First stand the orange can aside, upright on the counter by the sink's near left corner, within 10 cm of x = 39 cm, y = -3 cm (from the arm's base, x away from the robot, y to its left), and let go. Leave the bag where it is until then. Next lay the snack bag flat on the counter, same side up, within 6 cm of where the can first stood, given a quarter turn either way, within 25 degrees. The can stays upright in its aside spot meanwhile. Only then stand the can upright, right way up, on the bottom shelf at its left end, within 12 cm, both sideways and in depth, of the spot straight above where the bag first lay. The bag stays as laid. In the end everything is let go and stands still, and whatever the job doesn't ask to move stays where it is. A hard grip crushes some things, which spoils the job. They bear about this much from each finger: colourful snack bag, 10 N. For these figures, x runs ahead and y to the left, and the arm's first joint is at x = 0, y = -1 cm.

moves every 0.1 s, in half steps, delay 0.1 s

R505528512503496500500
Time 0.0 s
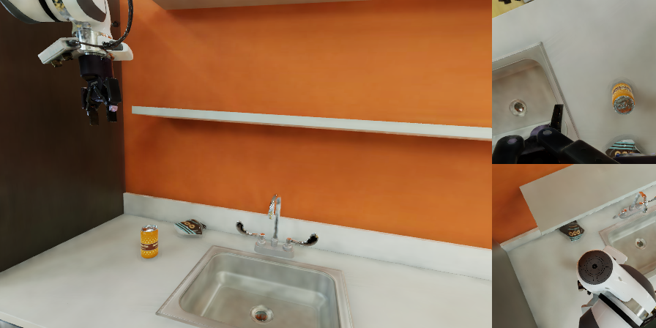C510 R402513411512599491417515554087e405443298

R510556523506494500500
R518604545510488502500
R526640560513484502500
R537664569514482501500
R541674573514480501500
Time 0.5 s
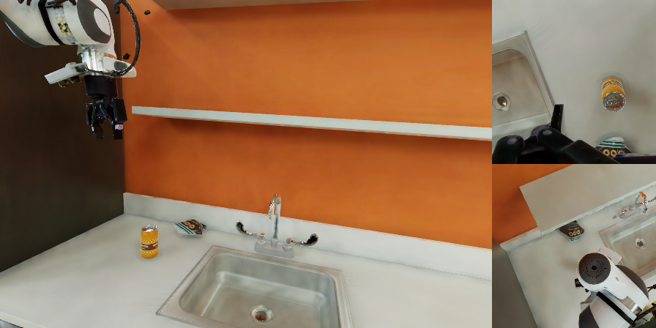C510 R403527417511599497415511551087e406443301

R541676573515478502500
R539674575517478501500
R538672576517478501500
R536670577517478501500
R535668579515478502500
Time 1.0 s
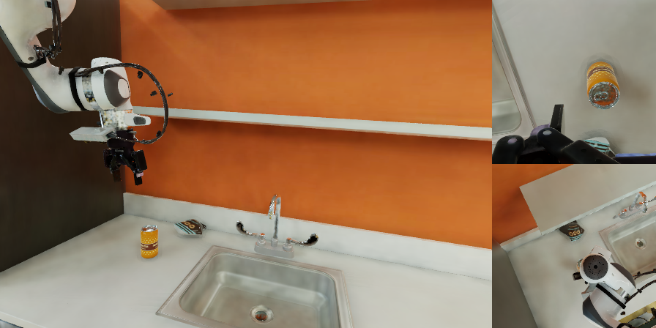C510 R409561430509599508409505541087e411446316

R535666579515478502500
R530640570513482502500
R524614561511486501500
R515564548508490501500
R509526537507494499500
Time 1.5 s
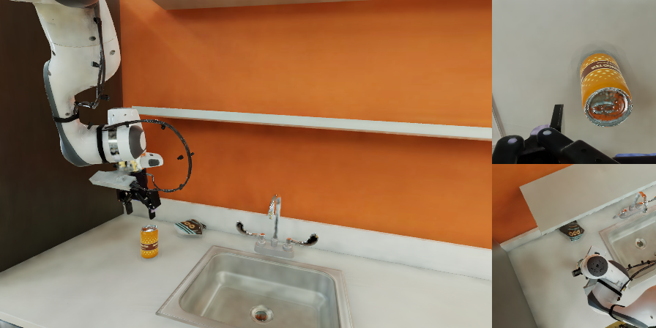C510 R414589440506598517405500532087e418454335

R507502529504496499500
R506490522
R506490519
R505494514
R505496512
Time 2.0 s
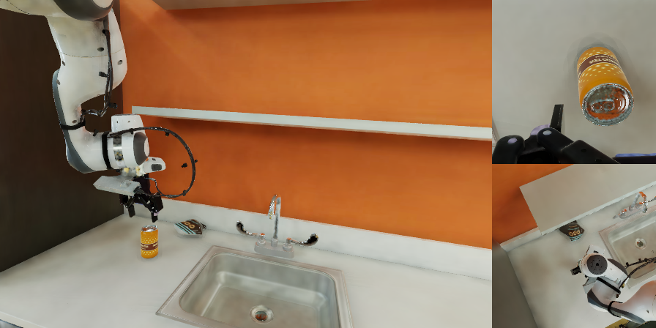C510 R414591443505598519405499531087e419457338

R505500506
R504502505
R503504500
R503504500
hold
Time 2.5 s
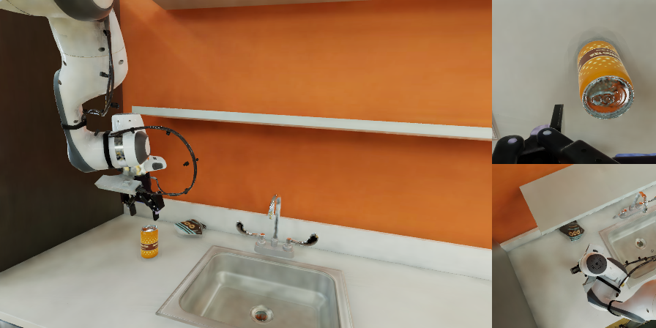C510 R414590444506598519404500530087e419457339

hold
hold
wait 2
R501522504
R504546510
R504576520
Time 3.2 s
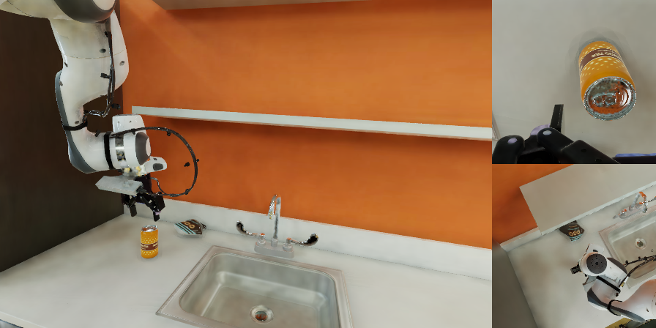C510 R415591444506598519404500529087e420458340

R504598529
R501600531
R499592533
R497560527504504502500
R496530522504504502500
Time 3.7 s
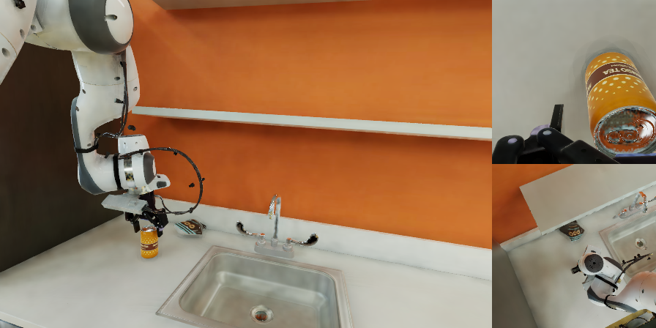C510 R417607446506598517404501528087e421466349

R495508515504506502500
R494496511504506502500
R494492508503506500500
R494494505503504500500
R497496503
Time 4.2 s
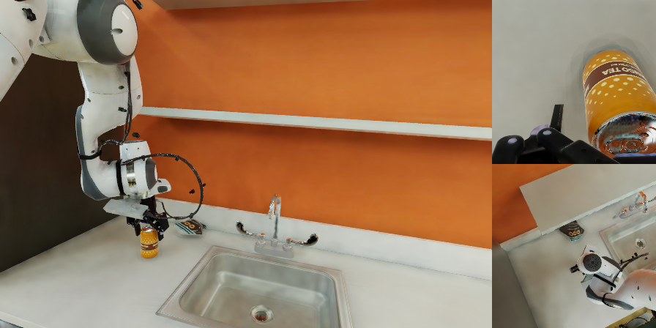C510 R416610448506598518404501528087e421469352

hold
hold
hold
R500498497500500500460
R497498497500500500460
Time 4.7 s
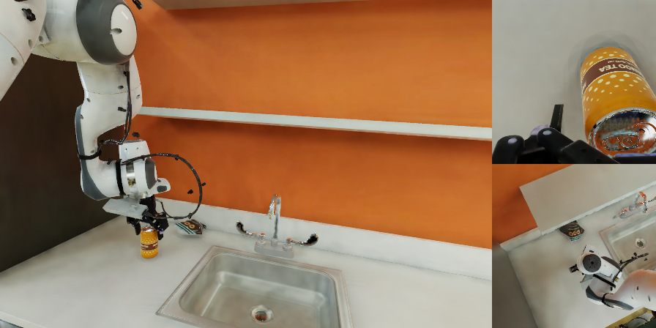C510 R416610449506598519404500530086e421469352

R497498497500500500460
R497498497500500500460
R500498497500500500465
R500498497500500500472
R500500497500500500472
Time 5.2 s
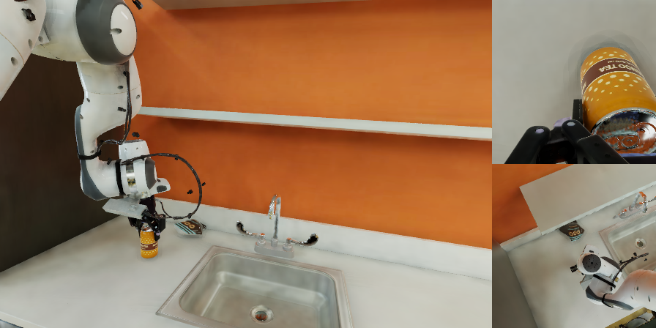C510 R416610449506598519404500530059e421468352

R500500497500500500472
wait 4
R502468493
R504436489
R519428449
R533428407
R550448363
R556466339
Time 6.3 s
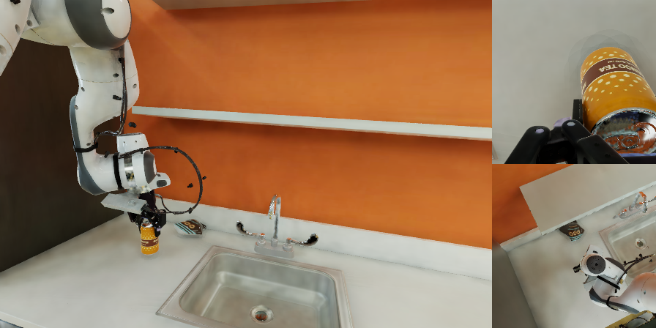C510 R419603443507598520405501530059e421463346

R558478329
R558484329
R559486334
R558486339
R548508375502494499490
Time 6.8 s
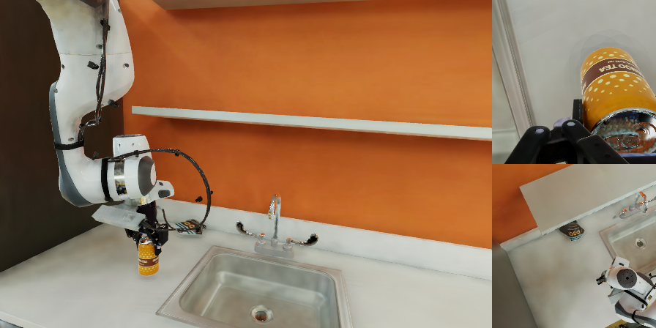C510 R429603414506598518405500532059e423453332

R537530409502494499490
R523536453
R509538486
R499528508
R497520518
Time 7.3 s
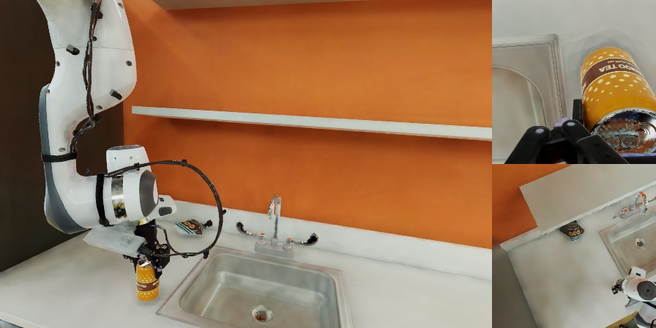C510 R435608397505598518405500530059e424452328

R502510520
R507506523
R510502523
R510502523
R510504520
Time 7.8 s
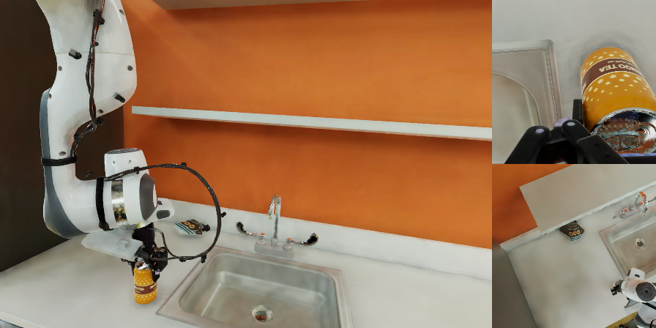C510 R434609397505598518404500530059e423453330

R506504513
R504506507
hold
hold
hold
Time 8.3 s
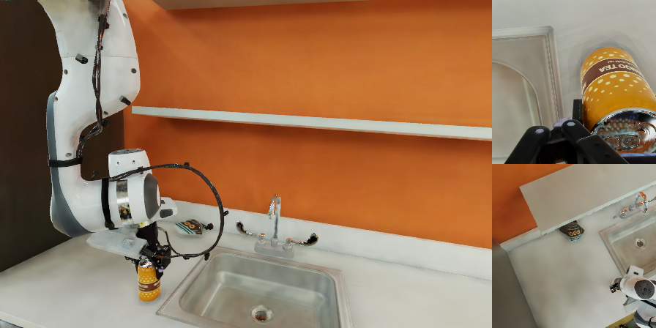C510 R435610400506598519404500529059e424453332

R499502496
R499502496
R499502496
R499502496
R499502496
R499502496
R499502496
R499502496
R499502496
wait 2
R499500496500500500529
R499500496500500500529
R499500496500500500529
R499496498500500500521
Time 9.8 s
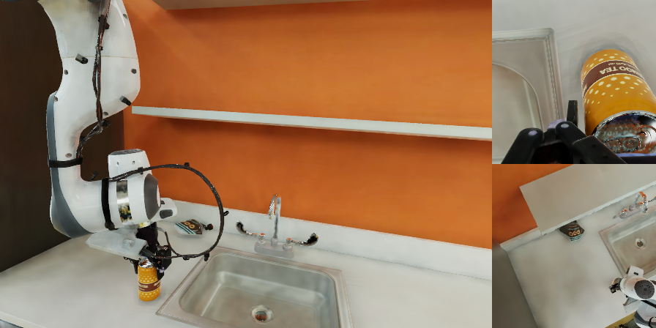C510 R435610399506598518404500529071e424453331

R497462500502500499512
R496430495
R499388511502498499500
R509354519500494497500
R518388566500486494500
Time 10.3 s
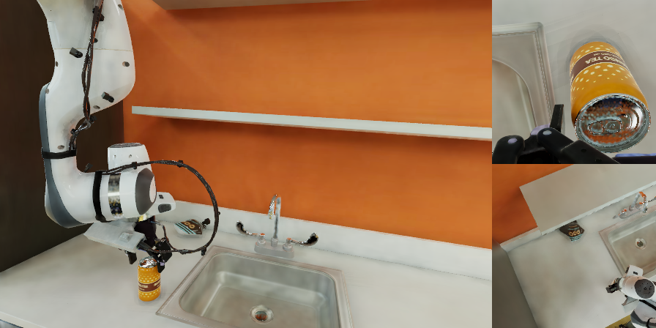C510 R433604402504598519405498530087e424451328

R522434606502478493500e506500495
R525486643502474496500
R527526670500474500500
R529552687498474501500
R528564699498474501500
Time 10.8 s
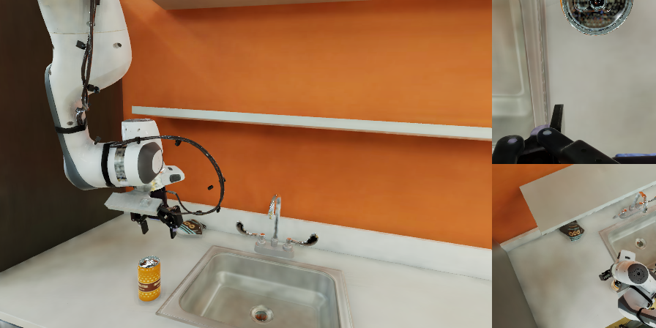C510 R436593422505597524402501519087e424451326

R528566704498474501500
R526562709500472500500
R526556711500476500494
R525550713502480499494
R523544714500486500494
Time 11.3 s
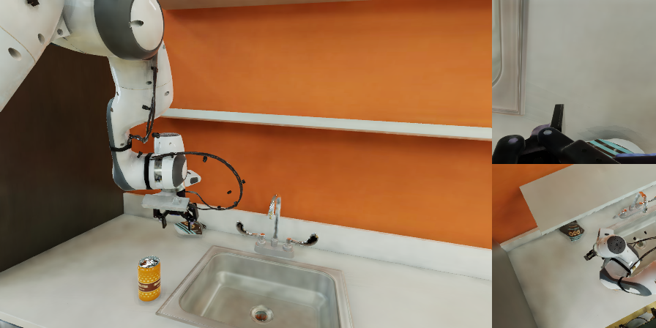C510 R440603455501597525400500506084e435469348

R522540713500490500500
R519532685500494500500
R518526660
R514516610
R510504571
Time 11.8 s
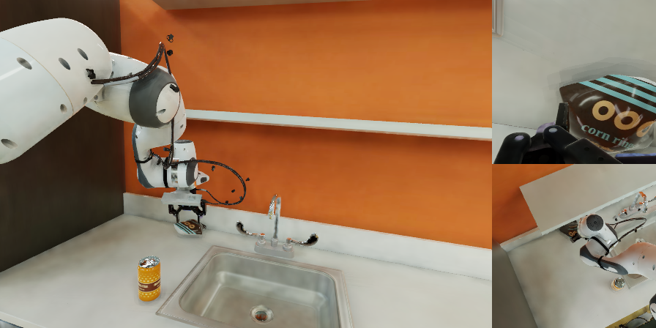C510 R443610484502597525400502502080e437491363

R509494543
R505486527
R503484519
R500484516
R498486513
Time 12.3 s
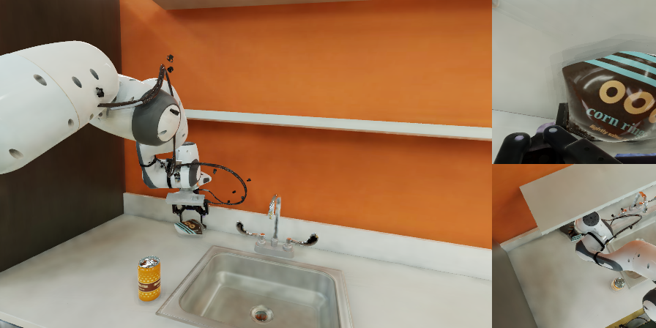C510 R444611490502597526400502501080e436499367

R497492508
R497498503
hold
hold
hold
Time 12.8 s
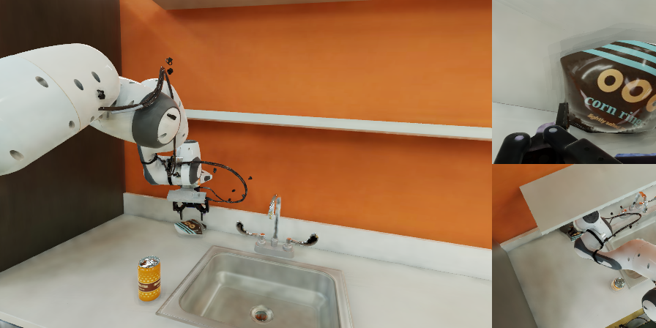C510 R444610492501597525400501500080e436500367

hold
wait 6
R493504514500492500500
R485510529500484500500
R482518531500482500500
R487528530500486500500
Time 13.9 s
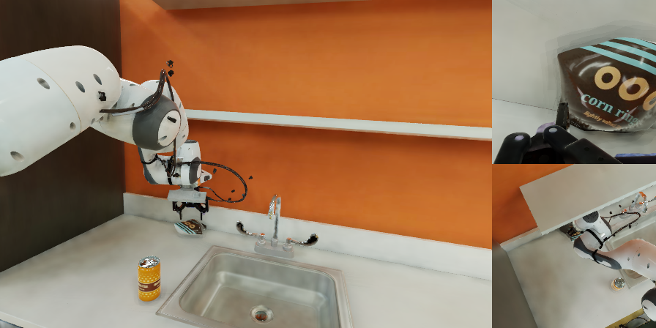C510 R442610493499597525400500496080e436501367

R493536522500492500500
R498540515
R498540513
R496536511
R496526511
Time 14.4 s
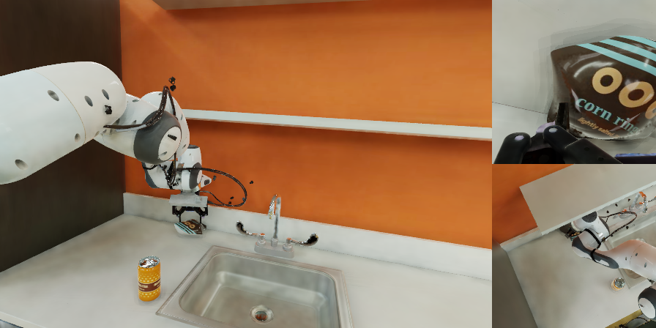C510 R441615495497597525400499492080e436507369

R496516511
R498512510
R499508508
R498508507
R498508507
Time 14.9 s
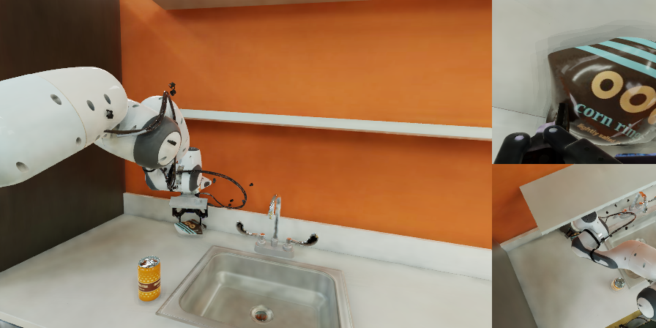C510 R441617496497597525400499492080e436509369

R500508506
R500508503
R501506502
R502506499
R502506499
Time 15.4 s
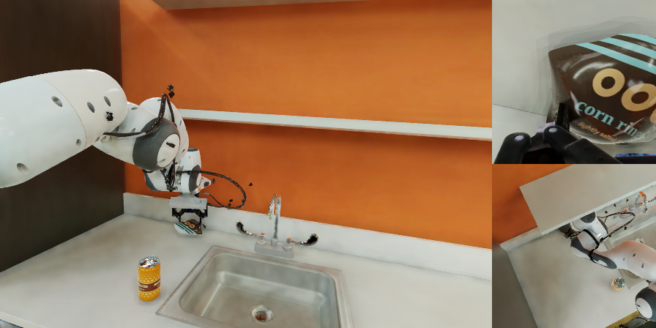C510 R441617497497597526400500491080e435510370

R500504497
R491502478
R480500459
R472500444498514501500
R465498427495530504500
R464498414493546504500
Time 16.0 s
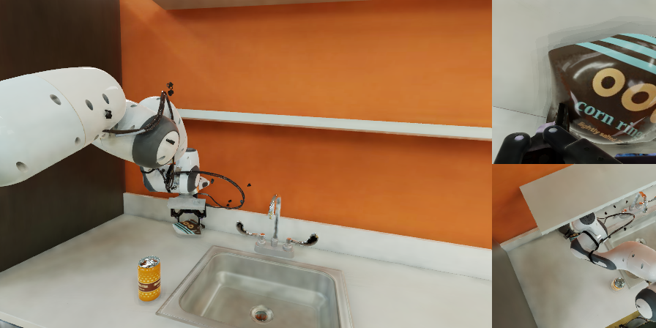C510 R439617496498596527400500494080e435508370

R465498406490556504500
R468498400488562505500
R468498397488564508500
R471496398489566509500
R474494398492566509500
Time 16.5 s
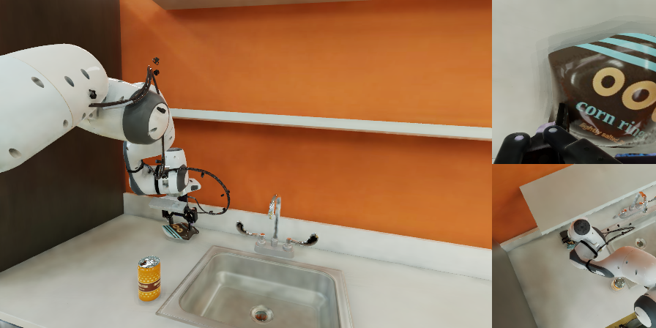C510 R433618487504597522403498525081e429499369

R475492399492566509500
R472492399492566509500
R472490399491568508500
R474490401491568508500
R474490401491568508500
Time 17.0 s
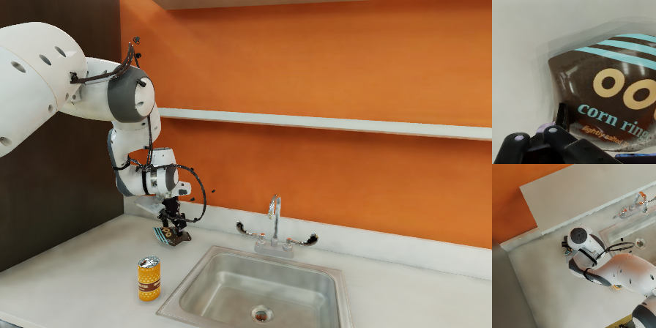C510 R428619477507598517420496560081e422491367

R474490398492568509500
R474490398491568508500
R474490395489568509500
R474490395489568509500
R476490394489568509500
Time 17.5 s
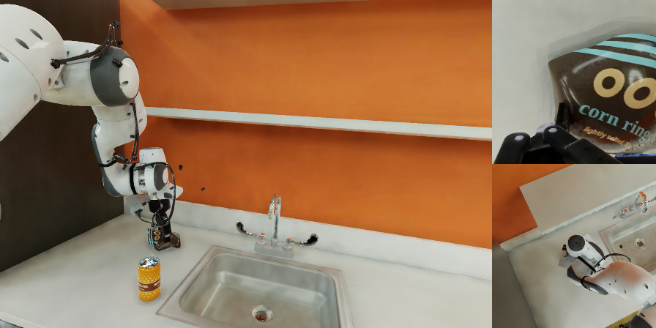C510 R422619468509599511449495586081e415485365

R476490394488568508500
R474490392487568509500
R474490392487566509500
R477490395488564508500
R486490411490548506500
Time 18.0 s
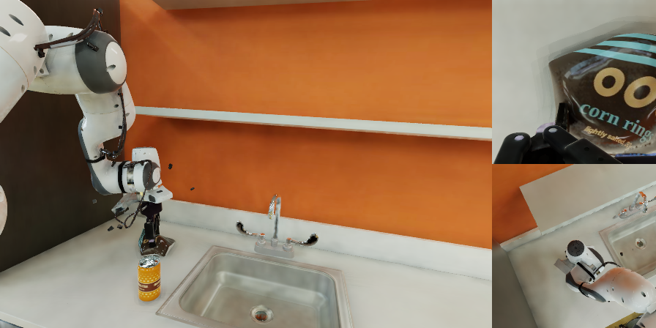C510 R417619458507600504485497599080e411481363

R493490426491532505500
R500490439493520504500
R503490446494514502500
R505490448494510502500
R503490449494510502500
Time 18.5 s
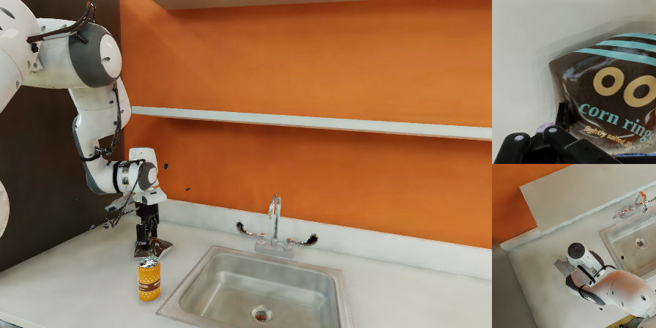C510 R415619454506600502498498600080e409479361

R503490455494508502500
R501492462496504501500
R500498473
R500502482
R499504493
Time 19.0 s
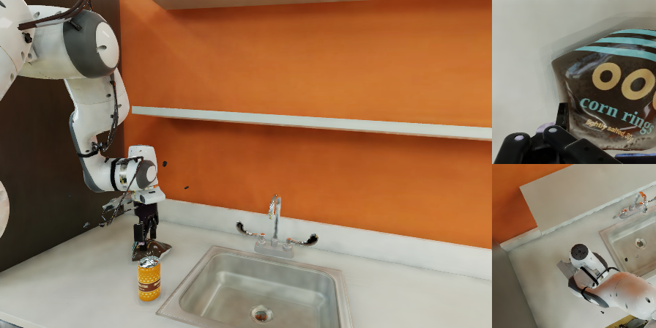C510 R416617448505600500502500600080e410475359

R500506503
R500504506
R499504508
R499504508
R499504508
R499504508
R499504508
R499504508
R499504508
R499504508
R499504508
R500504506
R501506504
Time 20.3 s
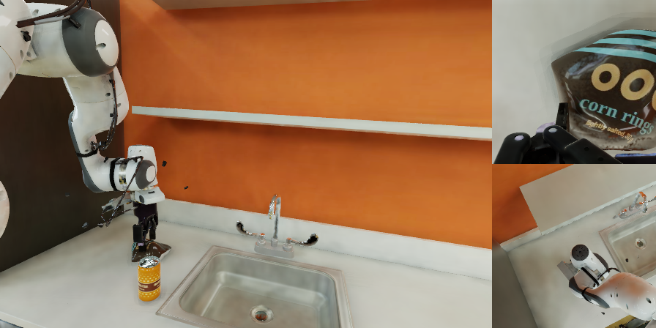C510 R415617447505600499502500600080e410475358

R500504503
hold
hold
R502466499500500500507
R502434499500500500507
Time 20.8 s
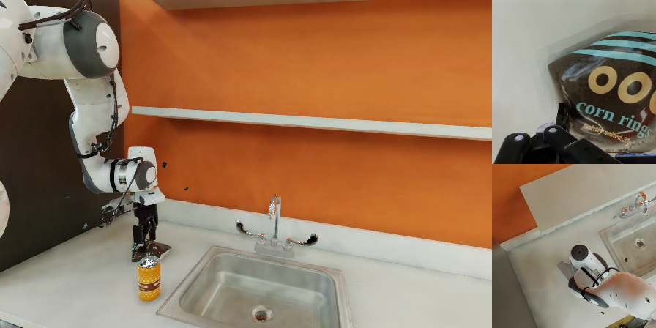C510 R415618448505600500502500600081e410475358

R506386479499500498506
R510344454497498497500
R522354395497488481500
R534382339499480466500
R542426290500476457500
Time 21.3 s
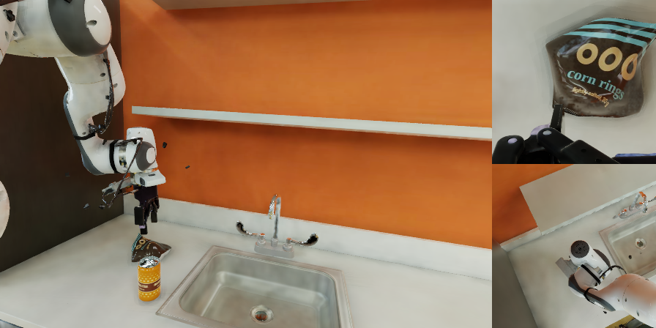C510 R417601447510599502498498600087e410466350

R536460268501476456500
R531476265504476459500
R530480271507476462500
R522480304506480471500
R515478338506484479500
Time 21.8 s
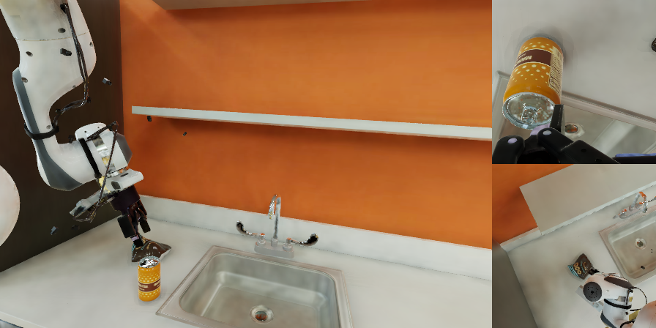C510 R426595414540592507481501598087e408451330

R505480391505492490500
R501482432505496496500
R501484459
R502486472
R502490475
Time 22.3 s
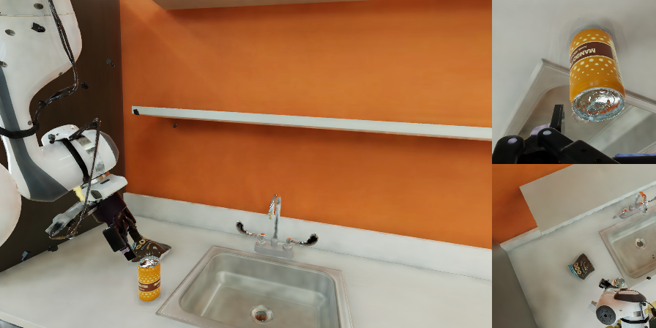C510 R428593400545589511475501597087e410447319

R502492475
R501492477
R500492484
R501494492
R503496497
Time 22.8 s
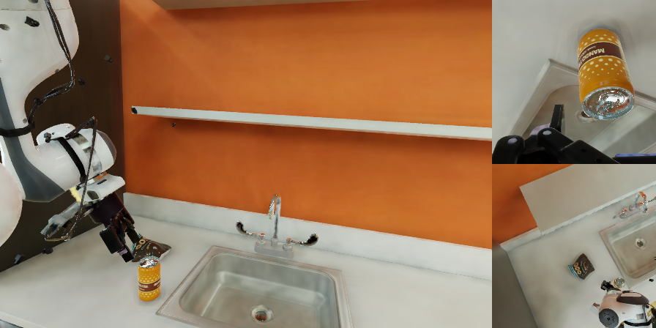C510 R428593397545589512475500597087e411446316

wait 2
R500502503
R500502503
R500502503
R500502503
R500502503
R500502503
R500502503
R500502503
R500502503
R500502503
R500502503
R500502503
R500502503
R511524506
R521544508
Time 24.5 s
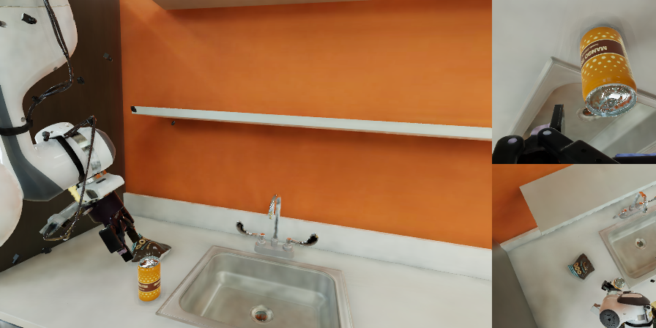C510 R428592397545588512475500597087e411446316

R532570512
R542590514
R543592515
R539588517
R523562514
